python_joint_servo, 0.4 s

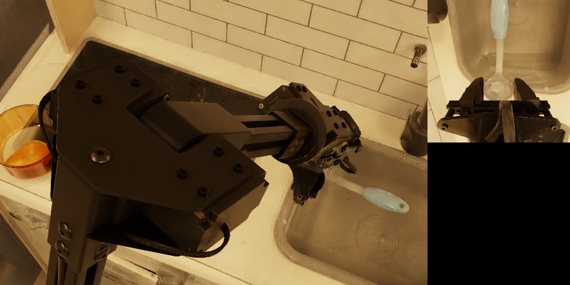R joints -19 22 25 19 26 -125, 337 -98 41, 30 2 -95, -95 1 -30, 38. Camera 8 -126 632, 46 21 -86, 42 -91 0
arm.servo_j([-0.336, 0.390, 0.438, 0.335, 0.455, -2.189])
arm.gripper.move(0.038)

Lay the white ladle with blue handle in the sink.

arm.servo_j([-0.419, 0.683, 0.248, 0.450, 0.365, -2.361])
arm.gripper.move(0.034)
